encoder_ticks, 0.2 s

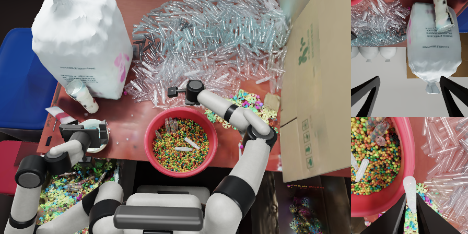R joints -65 27 -69 -87 -4 50 -70, 495 -85 176, -2 1 -100, 100 -2 -2, 15. L joints 46 71 124 -142 11 -67 -76, 279 257 447, 80 4 -60, -4 100 2, 89. Camera 5 -41 1182, 38 3 -92, 4 -100 -1
1312,2358,1259,1062,2008,2614,1256,15,2570,2860,3463,430,2173,1286,1187,89

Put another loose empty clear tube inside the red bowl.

1305,2367,1253,1006,2045,2704,1261,8,2570,2860,3463,430,2173,1286,1187,89
